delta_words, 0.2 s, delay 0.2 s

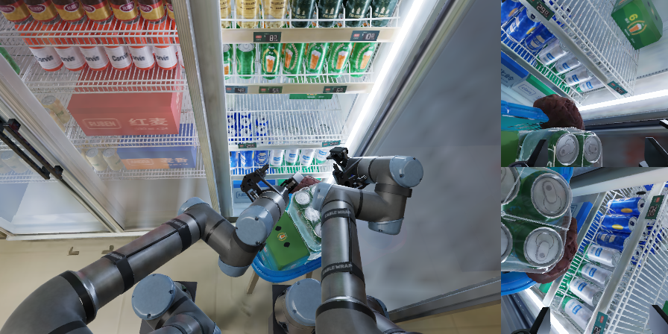R 299 838 535, -28 80 53, -49 -59 64, 88. L 129 802 448, 36 63 69, 63 -71 32, 87. Camera 984, 2 84 54, 100 -2 0

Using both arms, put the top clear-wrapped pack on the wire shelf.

R left 7 down 11 near 50 tipaway 3 ccw 32 tipright 14 L right 77 down 32 near 22 tipaway 1 ccw 3 tipright 7
